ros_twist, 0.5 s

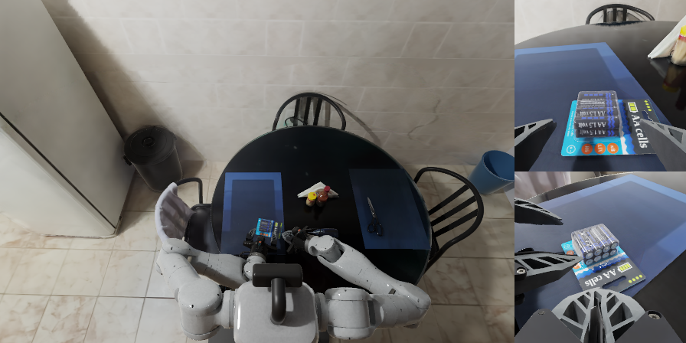R 378 -72 53, 49 63 -60, 79 -62 0, 0. L 392 25 49, 89 -17 -41, -19 -98 -2, 76. Camera -139 45 1331, 56 1 -83, 2 -100 0

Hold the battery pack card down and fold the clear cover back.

right_twist: {linear: {x: 0.000, y: 0.000, z: 0.000}, angular: {x: 0.00, y: 0.00, z: 0.00}}
right_gripper: {position: 0.000}
left_twist: {linear: {x: -0.002, y: 0.001, z: -0.002}, angular: {x: -0.01, y: -0.01, z: 0.04}}
left_gripper: {position: 0.077}
